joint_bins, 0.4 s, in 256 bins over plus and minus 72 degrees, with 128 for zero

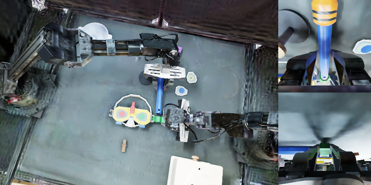R joints -4 7 57 -16 -22 8, 1 -95 20, -6 72 -69, -100 -8 -1, 21. L joints 22 49 -35 -16 81 -74, 129 -55 24, -28 -2 -96, 12 -99 -2, 21. Camera -101 -10 727, 26 5 -96, 21 -98 1

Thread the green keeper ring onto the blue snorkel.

128 128 128 128 128 128 0 126 128 129 128 128 128 0
